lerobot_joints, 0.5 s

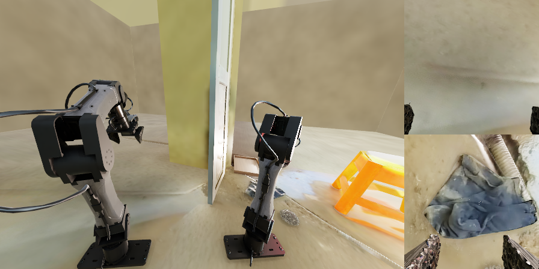R joints -46 91 81 -68 -17 -39, 263 -427 167, 34 7 -94, -8 -99 -10, 52. L joints 13 76 98 -85 5 9, 266 279 309, 47 2 -88, 4 -100 0, 94. Camera -307 -8 511, 96 -8 -28, -7 -100 4
{"right_j1.pos": -45.9, "right_j2.pos": 91.2, "right_j3.pos": 81.0, "right_j4.pos": -68.1, "right_j5.pos": -17.2, "right_j6.pos": -39.4, "right_grip.pos": 56, "left_j1.pos": 13.2, "left_j2.pos": 75.8, "left_j3.pos": 98.2, "left_j4.pos": -84.8, "left_j5.pos": 5.1, "left_j6.pos": 9.5, "left_grip.pos": 100}

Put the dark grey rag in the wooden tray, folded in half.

{"right_j1.pos": -53.7, "right_j2.pos": 106.0, "right_j3.pos": 84.3, "right_j4.pos": -63.7, "right_j5.pos": -20.2, "right_j6.pos": -48.6, "right_grip.pos": 55, "left_j1.pos": 13.2, "left_j2.pos": 75.8, "left_j3.pos": 98.2, "left_j4.pos": -84.8, "left_j5.pos": 5.1, "left_j6.pos": 9.5, "left_grip.pos": 100}
